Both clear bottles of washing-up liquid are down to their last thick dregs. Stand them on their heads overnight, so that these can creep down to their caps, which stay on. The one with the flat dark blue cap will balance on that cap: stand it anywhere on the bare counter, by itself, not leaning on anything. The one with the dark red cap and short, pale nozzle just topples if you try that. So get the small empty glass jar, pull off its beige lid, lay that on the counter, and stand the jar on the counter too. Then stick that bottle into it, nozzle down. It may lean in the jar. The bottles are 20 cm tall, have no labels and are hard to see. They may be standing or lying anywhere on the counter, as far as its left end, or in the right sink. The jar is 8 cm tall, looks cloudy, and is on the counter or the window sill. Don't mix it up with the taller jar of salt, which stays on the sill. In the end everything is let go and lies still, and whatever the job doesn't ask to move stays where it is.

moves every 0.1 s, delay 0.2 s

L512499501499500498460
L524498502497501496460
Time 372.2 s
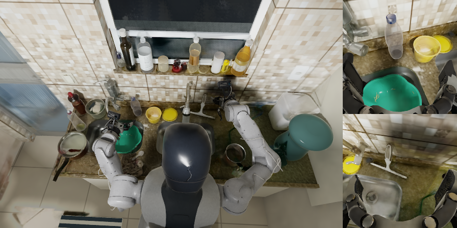C559 R576742421491558581599498513121e624752324 L432768403531525592595500468121e438798286

L533491505497505495465
L534484509497508494484
L531482510498508494494
L531475514497506497500
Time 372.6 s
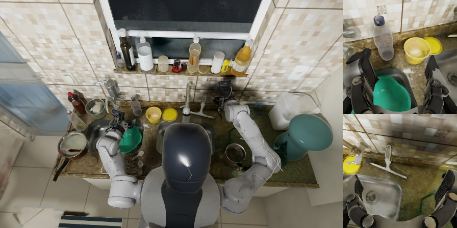C559 R576742421491558581599498513121e624752324 L442766404536527589593493465077e440798290

L533468518496506499500e476488538
L534459521498505502500e469482544
L530461522498502504500
L530458523499499505500
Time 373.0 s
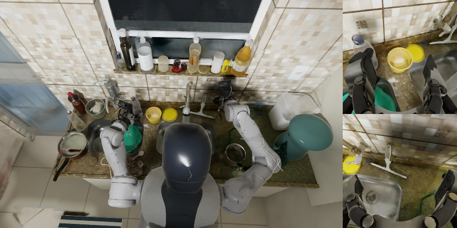C559 R576742421491558581599498513121e624752324 L455756410544530584590486458074e435794304

L529457523499498506500e481466550
L529456523500496507500e478460548
L526458524500494508500
L529458524500493507500
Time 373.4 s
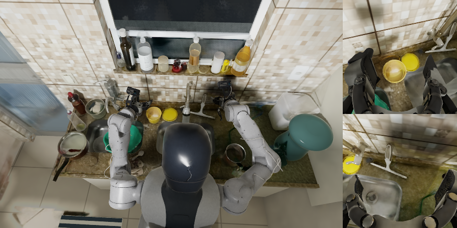C559 R576742421491558581599498513121e624752324 L466740419540535585592490461074e429783324

L529458525500491506500e503448545
L530459526500489505500e499441540
L526461528500487506500
L524470528501488504500
